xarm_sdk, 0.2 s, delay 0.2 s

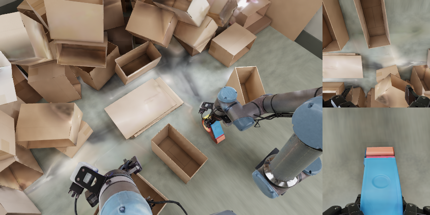R 384 -218 68, -1 1 -100, 14 99 1, 59. L 376 334 526, 50 -1 -86, 2 100 0, 88. Camera 207 290 1127, 36 -29 -89, -62 -78 0
right.set_servo_cartesian([383.5, -218.3, 67.9, 179.7, -0.6, 171.9])
right.set_gripper_position(571)
left.set_servo_cartesian([376.5, 334.3, 526.4, 179.8, 30.2, 178.9])
left.set_gripper_position(850)

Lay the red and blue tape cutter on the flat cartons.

right.set_servo_cartesian([468.7, -165.7, 107.3, 179.6, -0.3, 171.8])
right.set_gripper_position(185)
